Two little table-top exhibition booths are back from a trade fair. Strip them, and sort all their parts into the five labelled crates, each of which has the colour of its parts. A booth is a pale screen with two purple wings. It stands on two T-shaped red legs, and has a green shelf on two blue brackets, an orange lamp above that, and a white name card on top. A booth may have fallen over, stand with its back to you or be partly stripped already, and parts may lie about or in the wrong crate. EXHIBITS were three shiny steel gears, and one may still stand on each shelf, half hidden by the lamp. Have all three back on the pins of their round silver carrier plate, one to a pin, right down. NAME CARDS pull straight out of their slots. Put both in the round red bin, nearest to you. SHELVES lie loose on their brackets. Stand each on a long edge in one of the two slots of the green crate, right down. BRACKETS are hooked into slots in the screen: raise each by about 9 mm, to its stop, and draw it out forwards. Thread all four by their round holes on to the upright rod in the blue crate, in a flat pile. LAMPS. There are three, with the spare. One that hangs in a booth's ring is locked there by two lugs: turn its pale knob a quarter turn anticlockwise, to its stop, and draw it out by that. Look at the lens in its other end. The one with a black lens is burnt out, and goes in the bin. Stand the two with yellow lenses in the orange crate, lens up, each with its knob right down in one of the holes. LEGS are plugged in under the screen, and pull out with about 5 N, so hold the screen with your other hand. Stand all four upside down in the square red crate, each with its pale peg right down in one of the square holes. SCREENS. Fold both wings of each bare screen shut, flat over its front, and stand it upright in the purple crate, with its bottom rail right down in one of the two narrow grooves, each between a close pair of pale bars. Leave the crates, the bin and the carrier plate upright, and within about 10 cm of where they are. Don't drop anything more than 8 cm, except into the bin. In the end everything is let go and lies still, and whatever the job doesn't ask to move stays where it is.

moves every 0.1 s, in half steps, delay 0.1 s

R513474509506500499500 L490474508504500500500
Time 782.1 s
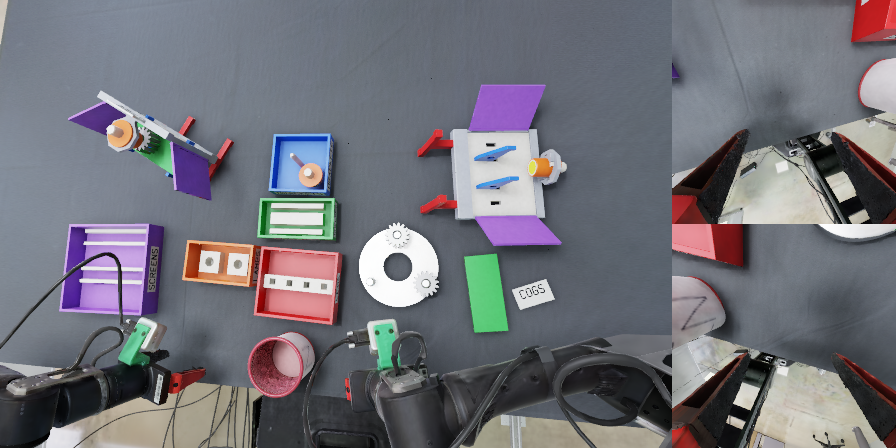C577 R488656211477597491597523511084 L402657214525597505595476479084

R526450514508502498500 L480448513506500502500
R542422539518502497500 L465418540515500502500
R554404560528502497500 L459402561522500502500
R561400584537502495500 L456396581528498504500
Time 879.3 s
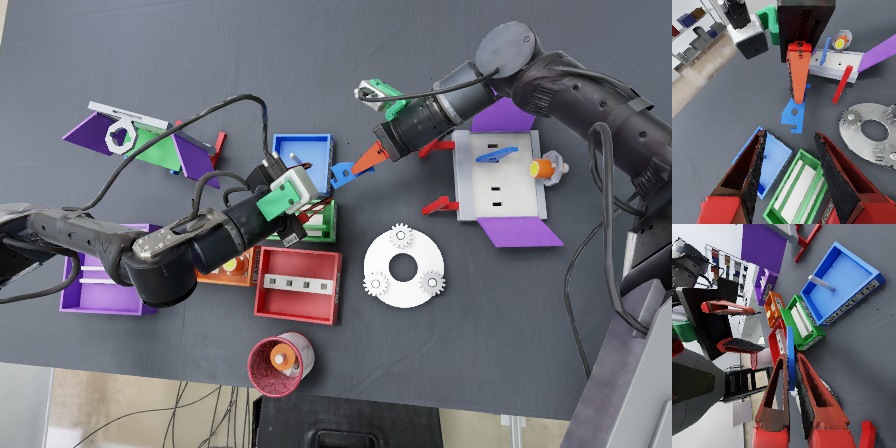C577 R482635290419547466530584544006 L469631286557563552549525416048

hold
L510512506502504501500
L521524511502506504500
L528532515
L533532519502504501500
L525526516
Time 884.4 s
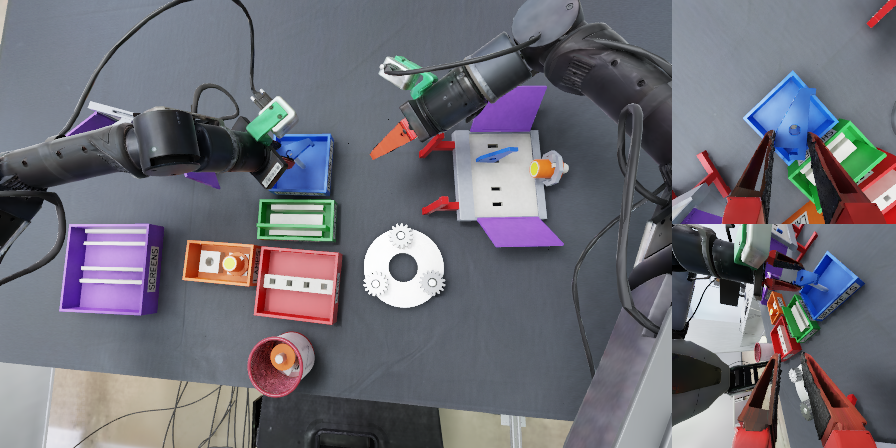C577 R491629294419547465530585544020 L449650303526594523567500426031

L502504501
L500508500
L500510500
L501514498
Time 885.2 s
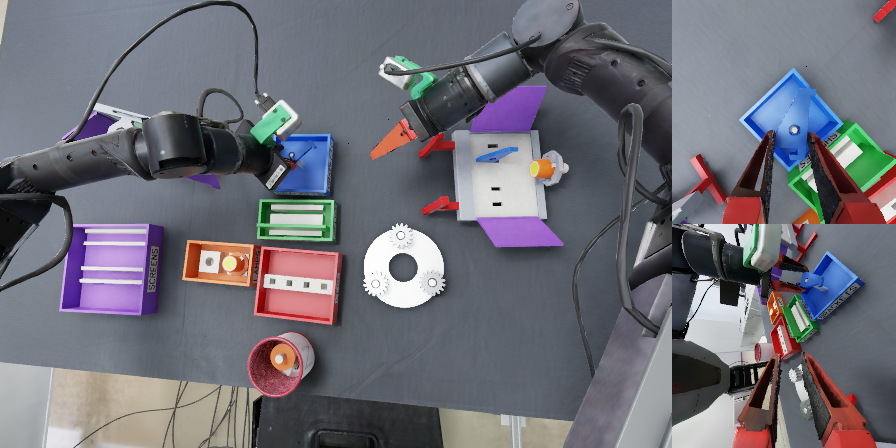C577 R491629294419547465530585544020 L449653303526594523567500426031

L500508500
L500504500
hold
hold
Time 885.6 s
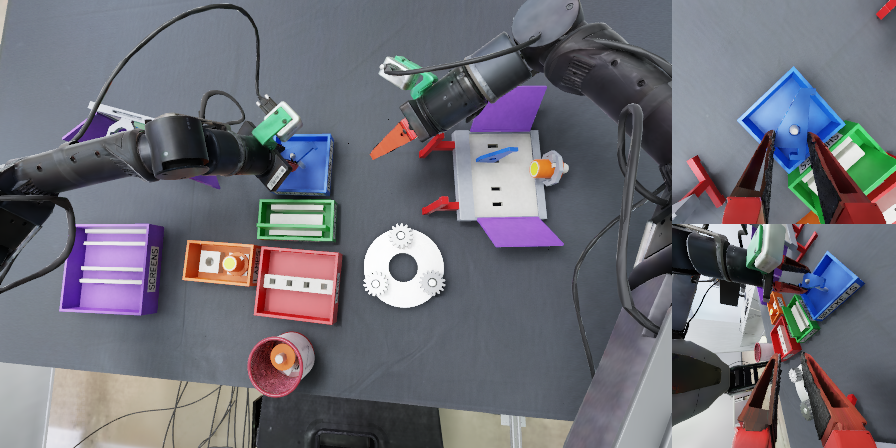C577 R491629294419547465530585544020 L450654303526594523567500426031

hold
L502518501
L502536501
L501552498
L501558498
L501554498
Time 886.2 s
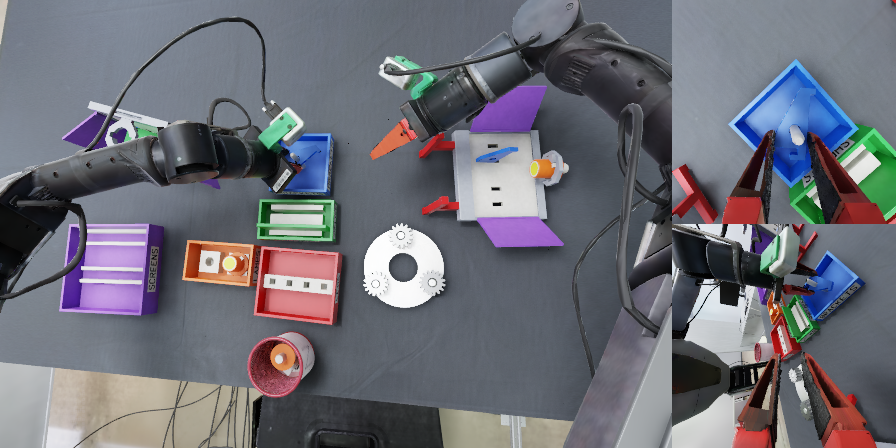C577 R491629294419547465530585544020 L450662303526594524567500426031

L501548498
L501526498
L501510498
hold
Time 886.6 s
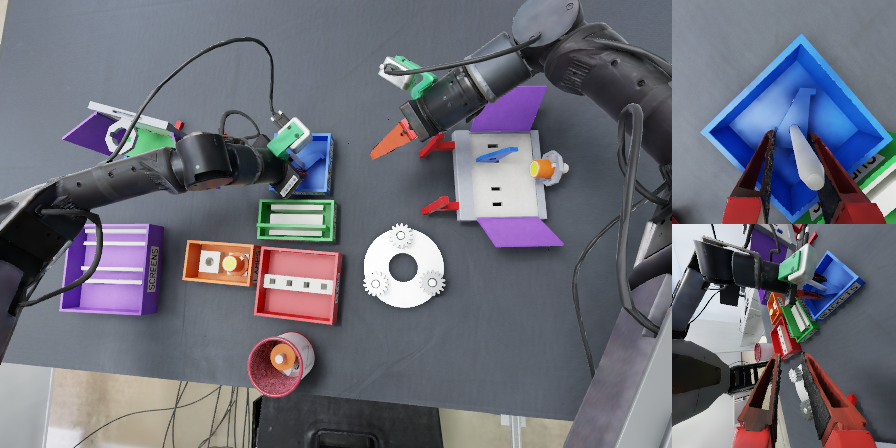C577 R491629294419547465530585544020 L449668303526594523567500426031

hold
R527508503516490494500 L502498501500500500514
R553516506533482490500 L502500501500500500507
R590522512548472483500 L493480496
R615526514558466480500 L484462492
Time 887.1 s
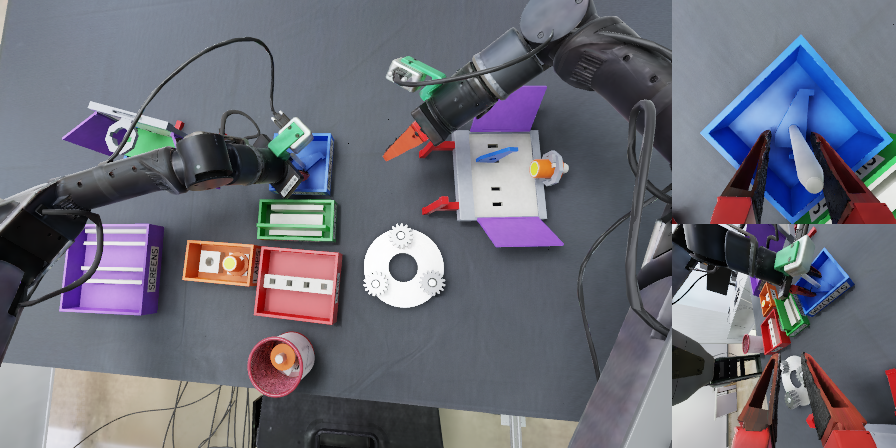C577 R503634295429562467525567570020 L450667302527594523566499425038

R624524517563466479500 L479452492
R627524517566466478500 L474450496
R628524515565466480500 L479470499
R629524513563466479500 L486488503
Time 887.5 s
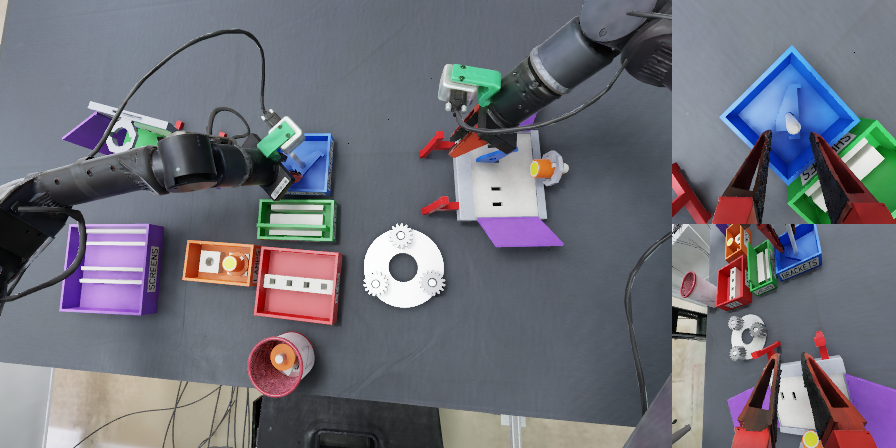C577 R527639299446583485507523597020 L448660301527593524566500425038

R609522508550474482500 L490498501
R585520500536480488500 L493498500
R547514497519490493500 L492498502
R518508495 L492500502
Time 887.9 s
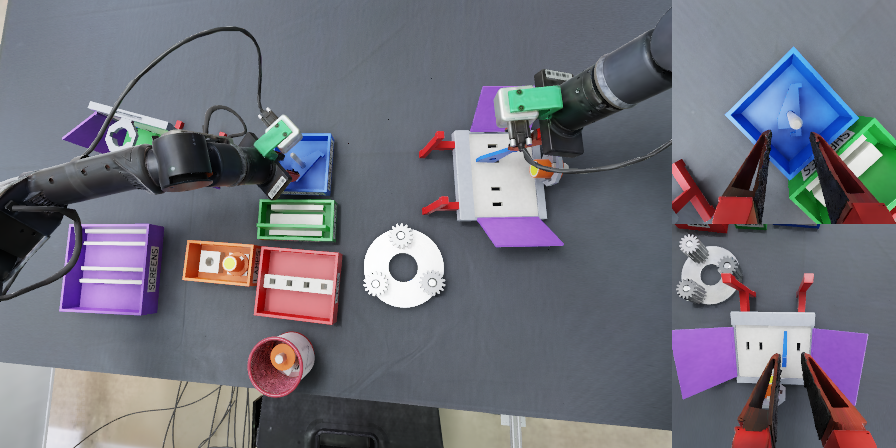C577 R541642300454589498497501600020 L447660301527593523566500425038

R499506497 L493500503
R496504500 L497500501
R494504498 L497498501
R496504500
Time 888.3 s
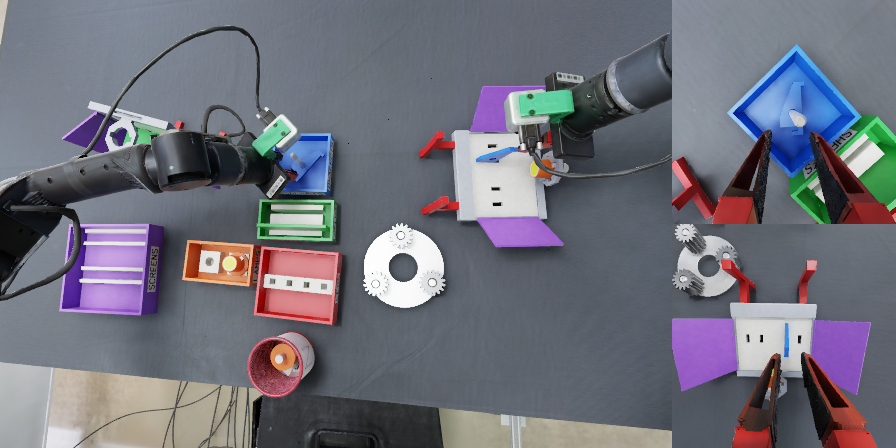C577 R542642300454589498497500600020 L447660301526594523567500425038

hold
hold
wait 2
R488516497502500501500
R477532495502500504500
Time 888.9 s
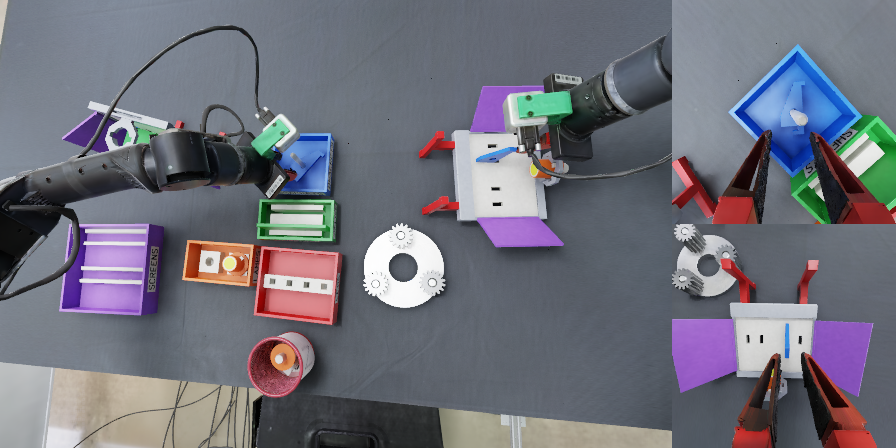C577 R541643301454589499497499600020 L447660301526594523567500425038

R473544490
R475550491
R475542494
R481532497
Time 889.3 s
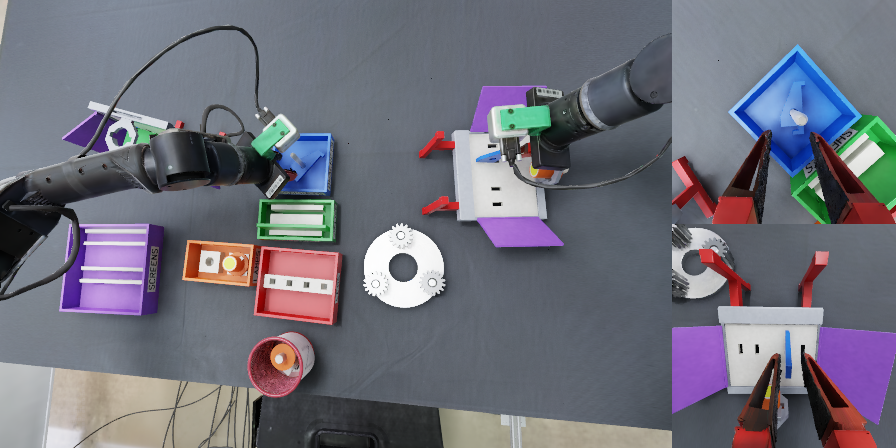C577 R536652299453588499497499600020 L447660301526594523567500425038

R489516498
R496506500
R500502500500500500480
R499500502500500500480
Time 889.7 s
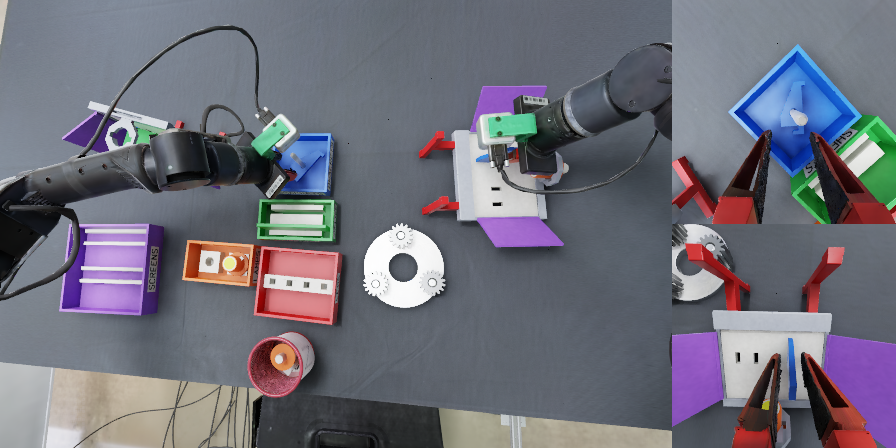C577 R535653299453588499496499600009 L447660301526594523567500425038

R499500502500500500492
R500500500500500500495
R500500500500500500495
R500500500500500500495
R509502501
R517504499
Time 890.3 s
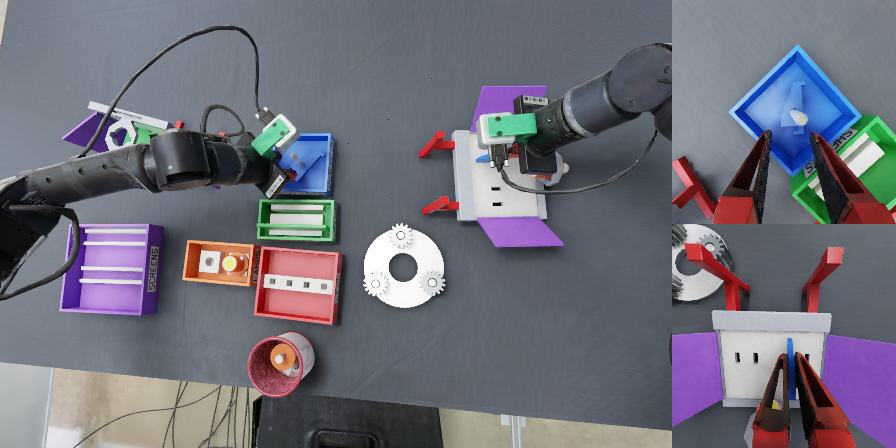C577 R535653299453588499496499600006 L447660301526594523567500425038

R520504498
R520502498
R513502499
R508500498
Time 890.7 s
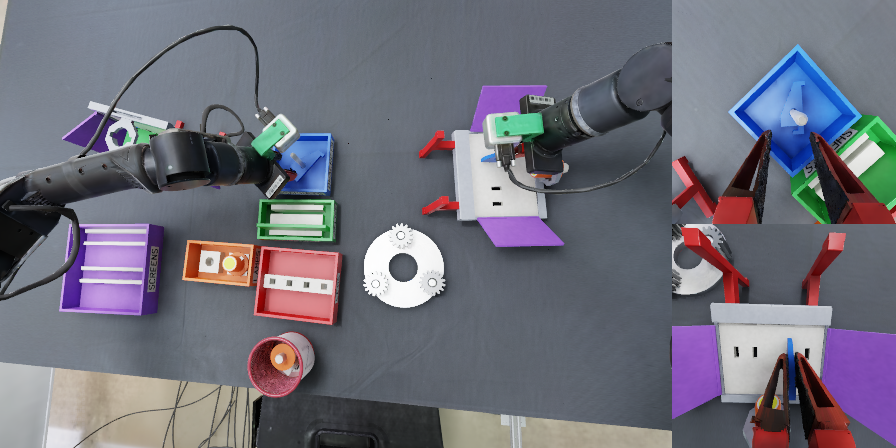C577 R537654299452588499496499600006 L447660301526594523567500425038

R507500497
R506500499
R506500499
R506500499
R506500499
R506500499
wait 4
R499496502
R498492503
R501486503
R502480501
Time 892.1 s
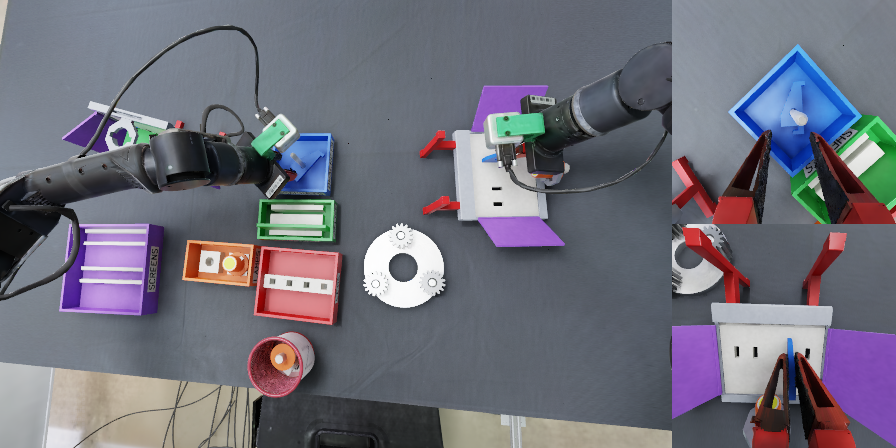C577 R537653299453588498496500600006 L447660301526594523567500425038

R503474502
R505472503
R503480502
R501488503
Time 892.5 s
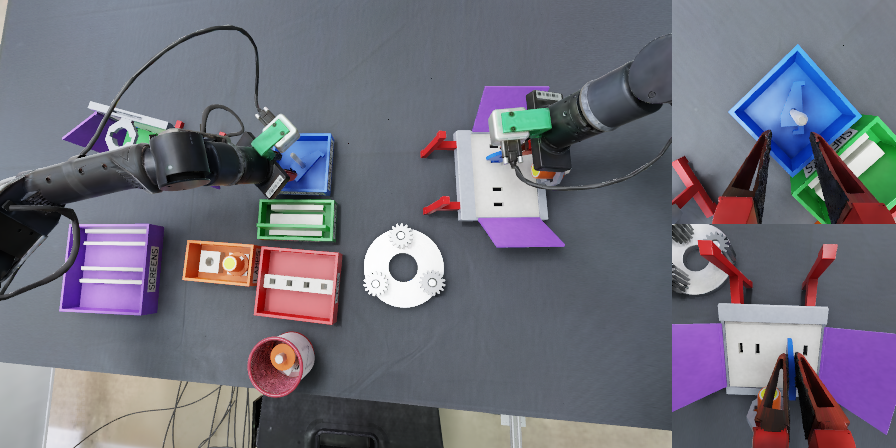C577 R539650299453588498496500600006 L447660301526594523567500425038

R499494502
R496494502
R496494502
R496494502
R496496502
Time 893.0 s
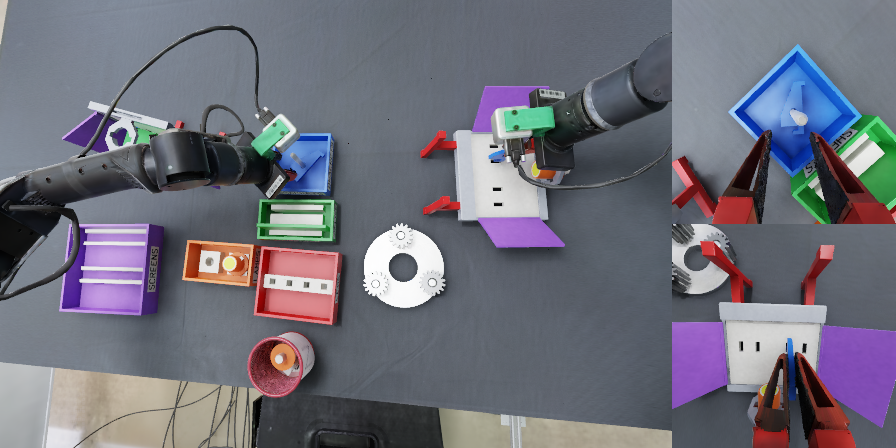C577 R539650300453588499496500600006 L447660301526594523567500425038

R497498501
hold
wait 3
R497468501497502501495 L506474499502500497511
R494440501495504504495 L510446499506502494511
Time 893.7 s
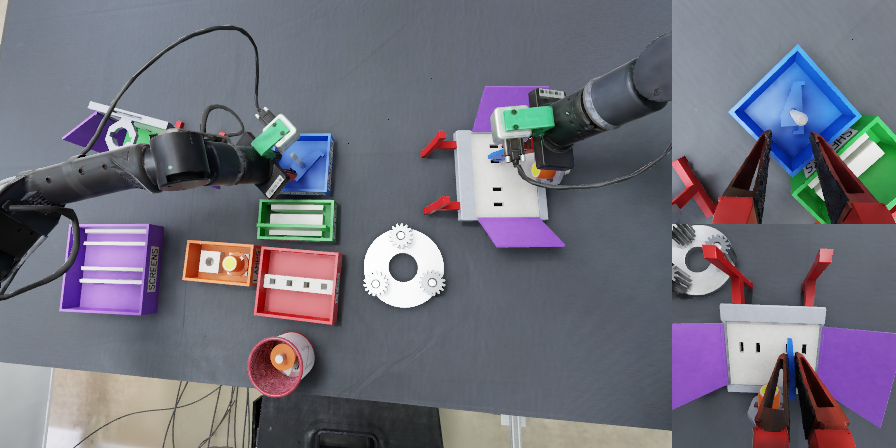C577 R539648299453588498497501600006 L447659300527593523567499426042

R453420510478518512495 L526406504519510486506
R412418515459532519495 L537384505528516478500
R372444523451538525495 L556382502539522468500
R346470523446538529495 L564390500545526462500
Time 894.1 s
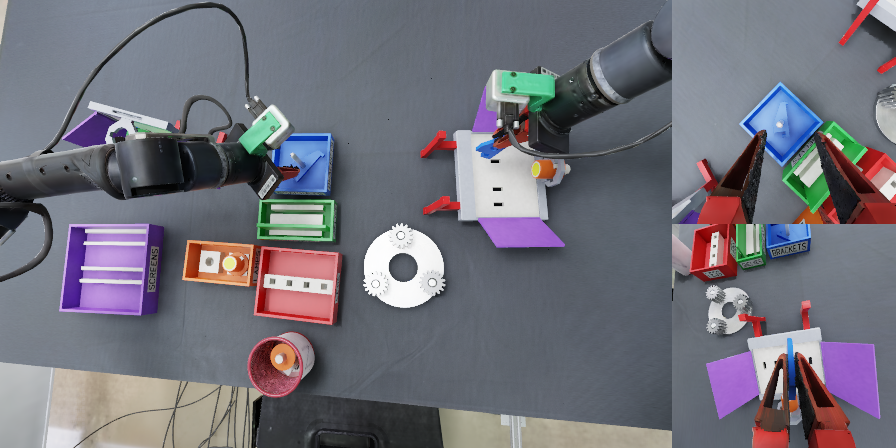C577 R522632301437577488522533592006 L457635300547580538557505418048

R340496517440538531495 L561442501533520471500
R339512514440540531495 L551488509520512484500
R339522511440540531495 L532506506509506494500
R343526509440540531495 L520508494
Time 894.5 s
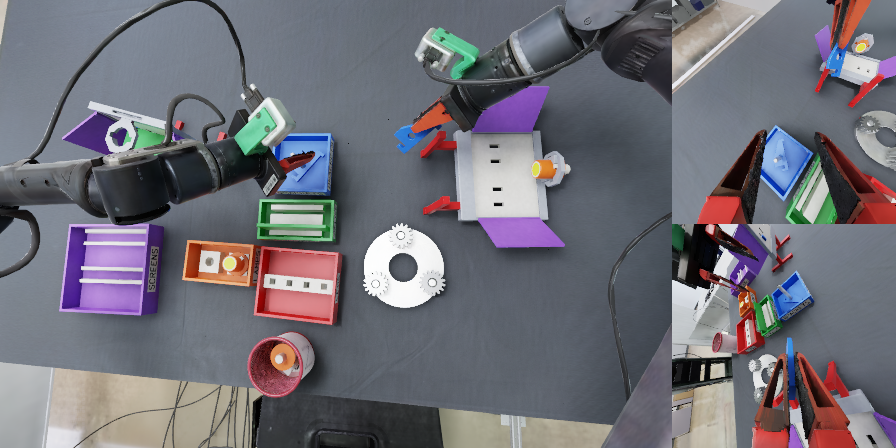C577 R497630305419557483535569564006 L464630301558569544552510415048

R367526503449532524495 L509502496
R392524498459524519495 L506502499
R438518496479512510495 L506502499
R474512496495502504495 L506502499
